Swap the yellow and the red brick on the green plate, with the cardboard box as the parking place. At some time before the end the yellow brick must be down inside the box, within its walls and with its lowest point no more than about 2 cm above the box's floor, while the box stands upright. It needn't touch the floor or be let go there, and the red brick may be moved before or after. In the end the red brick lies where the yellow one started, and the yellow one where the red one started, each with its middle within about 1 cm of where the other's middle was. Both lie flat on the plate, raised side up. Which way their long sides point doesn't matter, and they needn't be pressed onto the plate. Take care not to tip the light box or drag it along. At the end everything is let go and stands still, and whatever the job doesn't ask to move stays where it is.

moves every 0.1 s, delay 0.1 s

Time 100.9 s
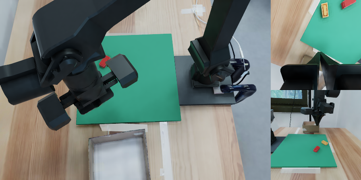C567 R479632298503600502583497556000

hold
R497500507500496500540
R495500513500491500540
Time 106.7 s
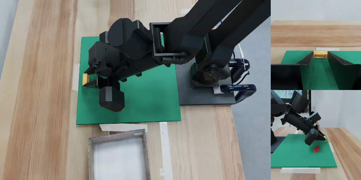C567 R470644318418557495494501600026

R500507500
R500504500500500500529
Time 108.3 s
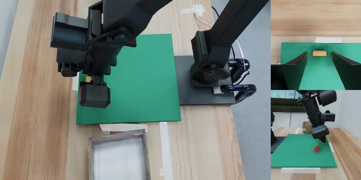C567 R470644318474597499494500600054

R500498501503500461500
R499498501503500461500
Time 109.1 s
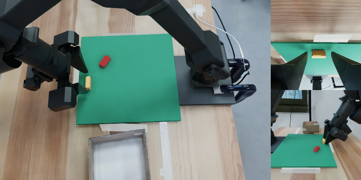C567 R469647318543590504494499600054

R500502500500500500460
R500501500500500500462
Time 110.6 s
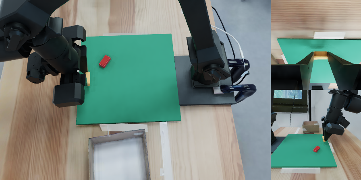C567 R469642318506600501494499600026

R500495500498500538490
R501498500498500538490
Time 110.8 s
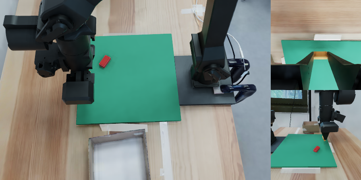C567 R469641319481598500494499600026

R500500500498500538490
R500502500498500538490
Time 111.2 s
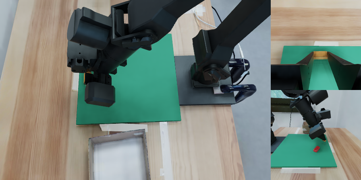C567 R469642319434575497495499600026

R500508500498500525490
R500510500499500514490
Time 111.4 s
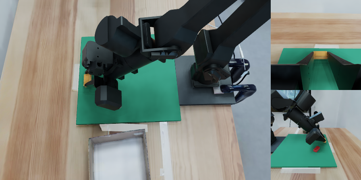C567 R468643318419559496495500600026

R499509500500500505490
R500506500
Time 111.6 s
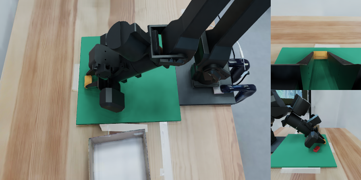C567 R469645318417555495495500600026

R500503500500500500529
R500502500500500500529
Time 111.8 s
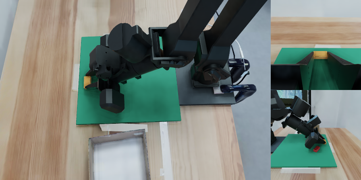C567 R469646318417556495495500600027

R500502500500500500527
R500500500500500500505
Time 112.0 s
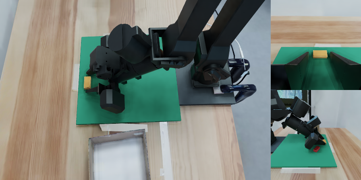C567 R469647318417556496495500600057

hold
hold
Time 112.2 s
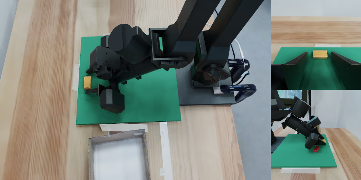C567 R469647318418556496495500600054

hold
hold
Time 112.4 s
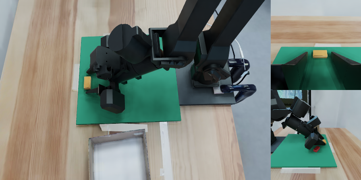C567 R469647318418556496495500600054

R500498500500500490500
R501496500501500479500
R503497500501500469500
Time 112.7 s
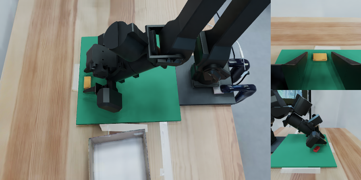C567 R469647318427568496495500600054

R501496501502500466500
R500497501502500465500
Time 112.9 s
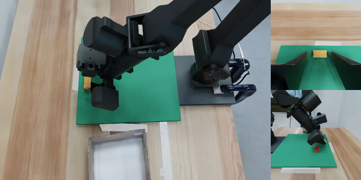C567 R469645318444583497495500600054

R501497501502500465500
R500498501502501465500
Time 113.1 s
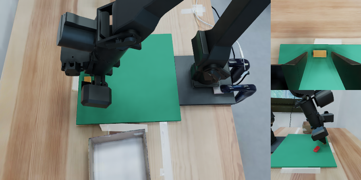C567 R469645318465594498495500600054

R499500502502501465500
R500505501501500475500
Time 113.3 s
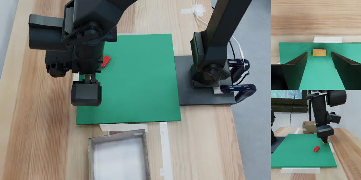C567 R469645319489599500495499600054

R500509501500500485500
R501509500500500493500
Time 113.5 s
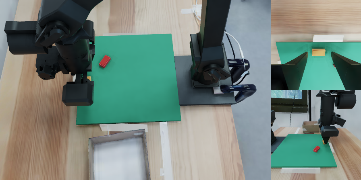C567 R469646319501600501495499600054

R500506500
R501504500500500500460
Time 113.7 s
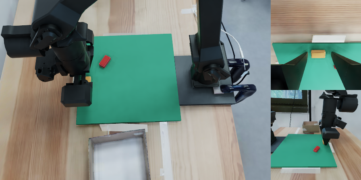C567 R469647319503600501496499600054

R500501500500500500460
R501500500500500500462
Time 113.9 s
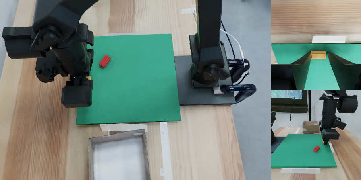C567 R469648319503600501495499600026

R500500500500500500475
R501500501500500500475
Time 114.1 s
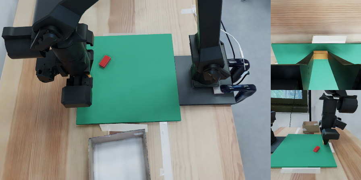C567 R469648319503600501495499600026

R500499500500500500475
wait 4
R501492498
R502485497
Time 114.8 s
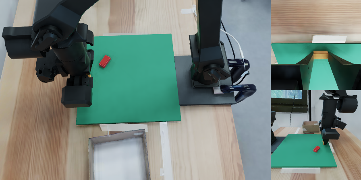C567 R469647319502600501495499600026

R508476479
R516472462
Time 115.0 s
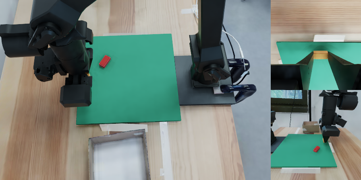C567 R470643317503600501495499600026

R523471446
R525473440
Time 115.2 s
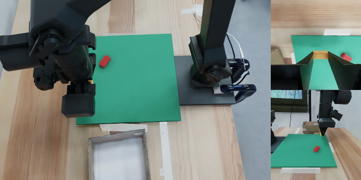C567 R474637306502600502495498600026

R527477436
R527480436
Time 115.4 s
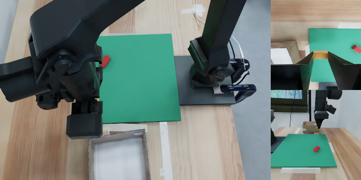C567 R480632293502600503495498600026

R526487439
R525493442
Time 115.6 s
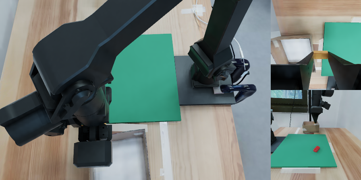C567 R484629284502600503495497600026

R517503460
R510510478
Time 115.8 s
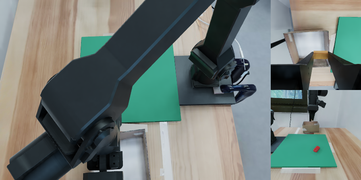C567 R489629271501600503495497600026

R503508493
R501503498
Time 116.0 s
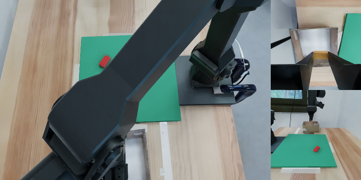C567 R490630270502600503495497600026

hold
hold
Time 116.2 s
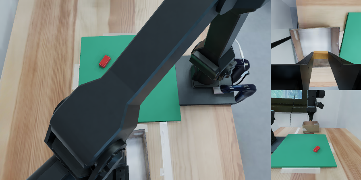C567 R490631269502600503495497600026

hold
R501509499
R502517497
R502531496
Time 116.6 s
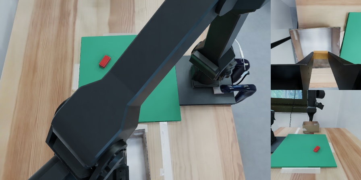C567 R491634269501600503495497600026

R502541496
R502536499
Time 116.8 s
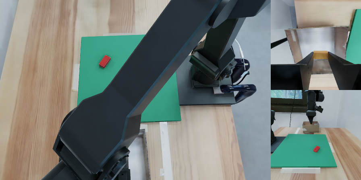C567 R491640268501600503495497600026

R500526500
R499514499
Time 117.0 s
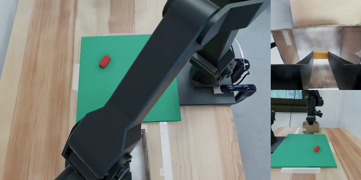C567 R491647268501600503495497600026

R501509501
R500504500500500500519
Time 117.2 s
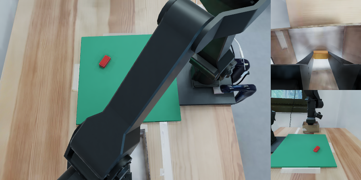C567 R491649268501600503495497600026

R501503501500500500519
R500501500500500500518
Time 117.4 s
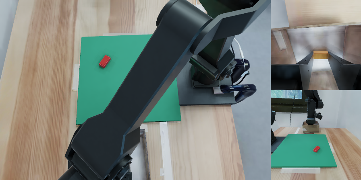C567 R491650268501600503495497600045

hold
hold
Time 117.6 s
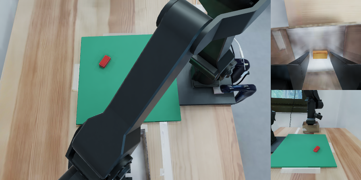C567 R491650268501600503495497600043

hold
hold
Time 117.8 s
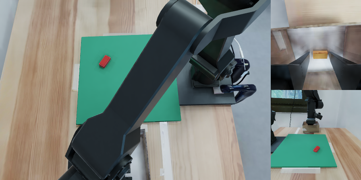C567 R491650268501600503495497600043

R500492500500500500495
R500483499500500500495
R499466499
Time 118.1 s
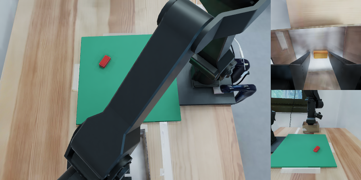C567 R491647268501600503495497600035

R500454500
R499460504
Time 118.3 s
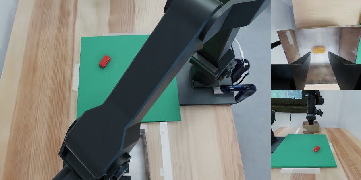C567 R491640268501600503495497600039

R499473507
R496487525500495500500
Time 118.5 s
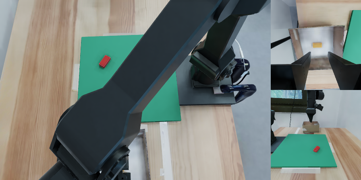C567 R491633269502600503496497600038

R493494542500490500500
R490502559500479500500
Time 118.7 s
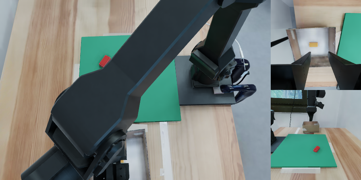C567 R489630277502600503489497599038

R489505566500470500500
R489507568500463500500
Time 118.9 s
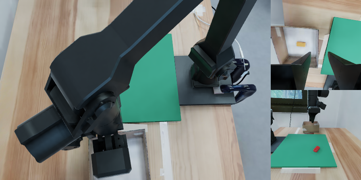C567 R487631290502600502470498595038

R490508566500460500500
R489510566500460500500
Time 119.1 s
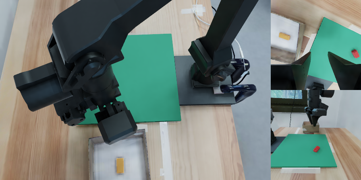C567 R485633303502600502445500584038

R489511567500461500500
R489511563500470500500
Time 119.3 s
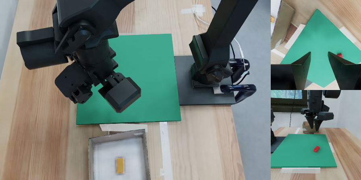C567 R482635317502600501425501566038

R491513559500478499500
R493512540500489500500
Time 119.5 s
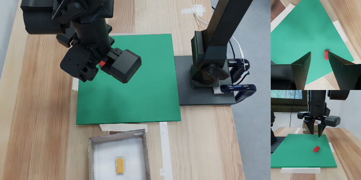C567 R480637329503600500415502553038

R496510524500496500500
R498505509
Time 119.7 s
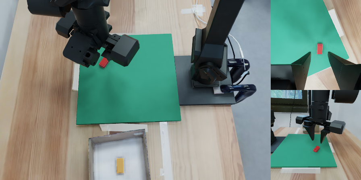C567 R479639333502600500413502550038

R500502503
hold
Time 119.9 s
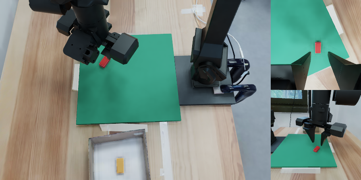C567 R479640335503600500413502550038

hold
hold
